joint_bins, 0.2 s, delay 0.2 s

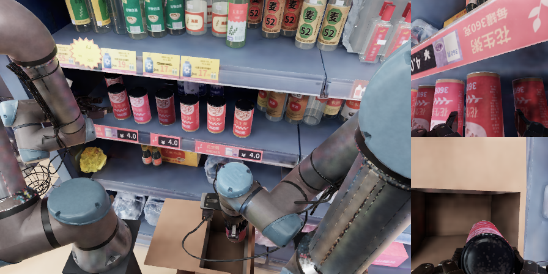R joints 139 -90 161 -166 -104 144, 113 -63 -374, 24 -9 -97, 97 -7 24, 65. L joints 117 -59 134 -207 -152 45, 472 429 -222, 69 -64 -34, 68 73 -1, 78. Camera -328 -6 373, 74 6 -67, 8 -100 0

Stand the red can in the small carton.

126 147 129 108 128 126 71 126 129 127 125 130 125 226
